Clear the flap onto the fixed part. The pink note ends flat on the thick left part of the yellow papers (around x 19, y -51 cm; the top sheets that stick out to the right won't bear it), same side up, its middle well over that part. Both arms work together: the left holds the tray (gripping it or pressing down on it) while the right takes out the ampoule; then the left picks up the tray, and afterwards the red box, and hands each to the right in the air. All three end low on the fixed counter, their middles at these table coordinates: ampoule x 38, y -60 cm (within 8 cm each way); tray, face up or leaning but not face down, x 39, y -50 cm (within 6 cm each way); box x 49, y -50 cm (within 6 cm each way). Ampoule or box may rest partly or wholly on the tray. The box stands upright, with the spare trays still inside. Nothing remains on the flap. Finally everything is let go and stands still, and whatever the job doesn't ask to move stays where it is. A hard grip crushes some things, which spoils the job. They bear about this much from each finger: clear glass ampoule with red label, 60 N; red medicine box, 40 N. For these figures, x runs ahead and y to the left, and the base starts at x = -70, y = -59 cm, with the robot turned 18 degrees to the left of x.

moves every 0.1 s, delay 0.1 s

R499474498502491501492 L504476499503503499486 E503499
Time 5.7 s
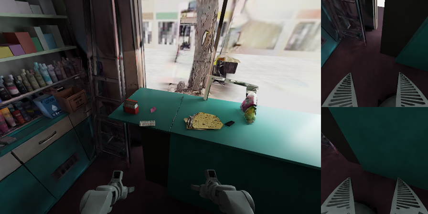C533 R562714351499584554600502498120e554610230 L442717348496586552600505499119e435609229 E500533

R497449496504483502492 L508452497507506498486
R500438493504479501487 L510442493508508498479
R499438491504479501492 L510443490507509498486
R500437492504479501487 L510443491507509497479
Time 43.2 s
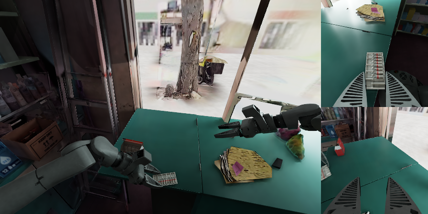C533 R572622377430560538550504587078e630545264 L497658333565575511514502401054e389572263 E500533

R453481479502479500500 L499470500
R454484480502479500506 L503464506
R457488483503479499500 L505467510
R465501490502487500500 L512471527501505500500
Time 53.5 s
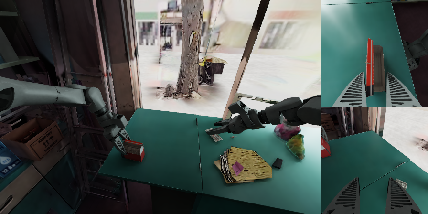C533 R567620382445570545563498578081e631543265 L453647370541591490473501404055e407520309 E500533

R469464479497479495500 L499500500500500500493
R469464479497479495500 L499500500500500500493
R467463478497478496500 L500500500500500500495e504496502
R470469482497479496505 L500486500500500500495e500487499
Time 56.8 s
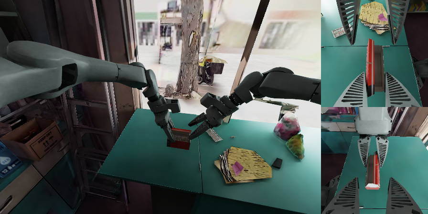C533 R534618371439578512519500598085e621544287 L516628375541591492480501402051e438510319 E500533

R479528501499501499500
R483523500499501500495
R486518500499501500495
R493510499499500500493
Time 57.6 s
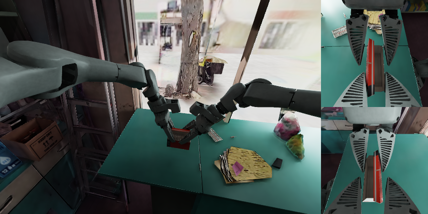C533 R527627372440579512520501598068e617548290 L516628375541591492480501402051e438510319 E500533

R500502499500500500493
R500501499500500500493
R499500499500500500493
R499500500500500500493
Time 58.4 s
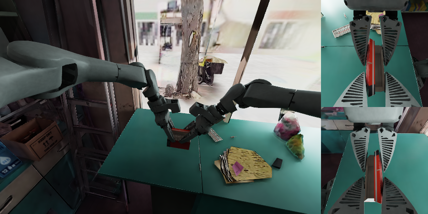C533 R526627372440579512520501598051e617548290 L516628375541591493480501402051e438510319 E500533

R500500500500500500495
R500500500500500500507
hold
hold
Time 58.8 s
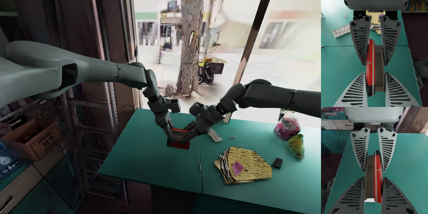C533 R527627372440579512520501598051e617548290 L516628375541591492480501402051e438510319 E500533

hold
L500500499500499500514
hold
L499499501501500500529
L499499502501500500522
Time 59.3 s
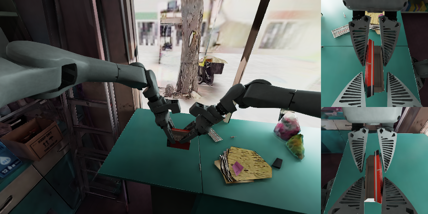C533 R527627371440579512520501598051e617548290 L516629374541591492480501402073e437510319 E500533

L493485503501500500512
L487471503
L484463505
L484462505
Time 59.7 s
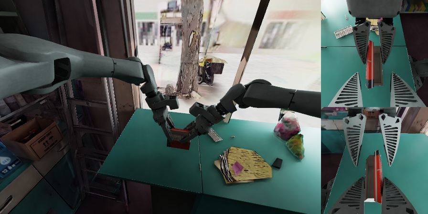C533 R527627371440579512520501598051e618548289 L512620375541591493480501402084e434505317 E500533

R518499498 L484462504
R535500495 L484462504
R545501504500506500500 L490476503
R546501514500511500500 L497490502
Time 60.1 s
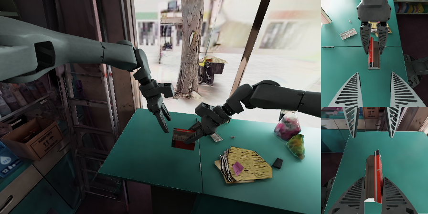C533 R537627371440579513523501597051e621547286 L507607377541591493480502402084e430499315 E500533

R547502528500517500500
R546501538500521501500
R548503540500523500500
R548504539499523500500
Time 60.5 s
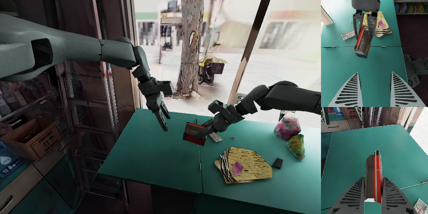C533 R555628384445579529548501588051e623547282 L507607377541591493480502402084e430499314 E500533

R547504539499522500500e497509502
R547504540500522500500e494510505
R544511533498522500500
R545509535498522500500
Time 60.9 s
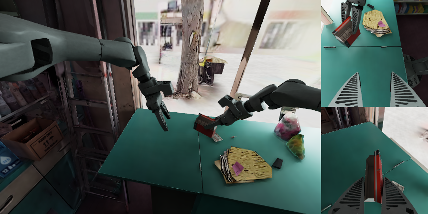C533 R574629400457579545573501569051e622549283 L507607376541591493480502402084e430498314 E500533

R544503539500522500500
R544504538500522500500
R542505536499522500500
R541506536499522500500 Le505495500
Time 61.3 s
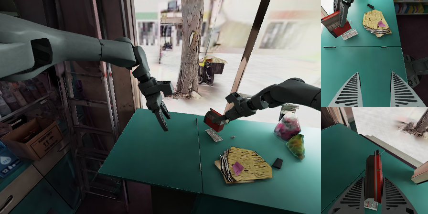C533 R593630416474579556591500542051e617552289 L507607376541591493480502402084e430498314 E500533

R530514528499516500500e477514520 Le506495500
R520523520500510501500e477516516 L500499503
R508538506499504501500
R502538502
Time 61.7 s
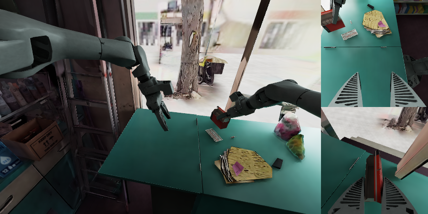C533 R602637424483579560596501526051e610556295 L507606376541591493480502402084e431497314 E500533

R498528500
R498519500
R499509500
R499504500
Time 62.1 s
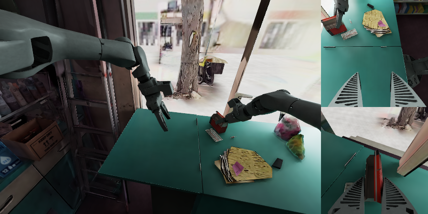C533 R602645424483579559596501526051e607560296 L507607376541591493480502402084e431497314 E500533

R499501500500500500531
R499500500500500500531
R502485491500500500518
R505470481
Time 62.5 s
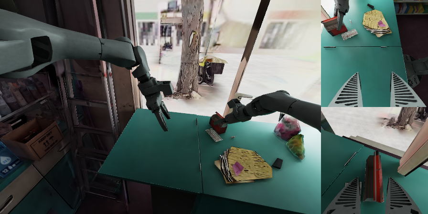C533 R601643423482578559596502527080e610559294 L507607376541591493480502402084e431497314 E500533

R510464475 Le505496499
R512464474 Le505495499
R511462474 L501497501
R511461475
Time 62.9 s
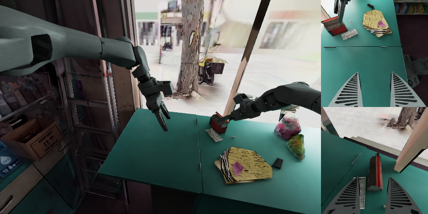C533 R604629414482579559596502527080e618554286 L507607376541591493480502402084e432496314 E500533

R508477485e509495488
R505492495e502501497
R501508494
R498504497
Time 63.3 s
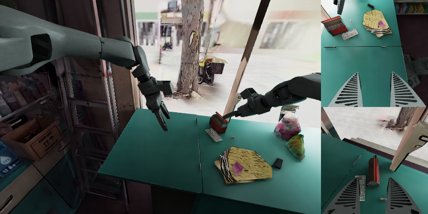C533 R606623410483578560597501526080e622551282 L506607377541591493481502402084e432496314 E500533

R498502498
R498502498
hold
hold
